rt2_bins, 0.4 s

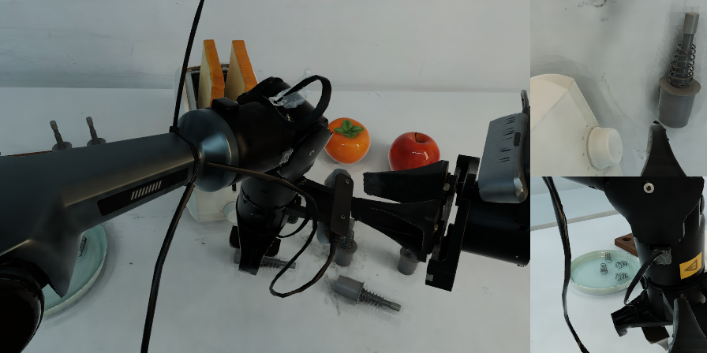R 297 -76 226, 45 88 -18, 89 -46 0, 29. L 373 27 78, 27 10 -96, -95 21 -24, 40. Camera 19 29 507, 73 -2 -68, -1 -100 2

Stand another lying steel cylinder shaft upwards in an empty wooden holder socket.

0 128 128 128 128 128 128 178 132 131 111 128 128 128 153
